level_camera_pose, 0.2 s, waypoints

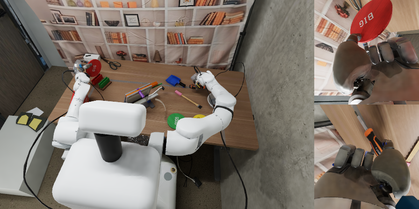R 309 1038 972, 44 90 1, 2 0 -100, 34, tips -65 -144 231, -62 -189 232, -31 -148 132, -10 -150 128, 9 -157 121. L -507 900 1085, 42 59 69, -88 8 46, 4, tips -52 163 212, -54 177 214, -28 156 122, -8 158 118, 12 163 109. Camera 1106, 0 79 61, 100 0 0
R577759493544590501502500400034t500500500i500500500m500500500r500500500l500500500 L373725521542559569412508546004t500500500i500500500m500500500r500500500l500500500

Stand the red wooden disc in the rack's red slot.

R577762493543590501502500400000 L373725522539563567411507545000t500499500
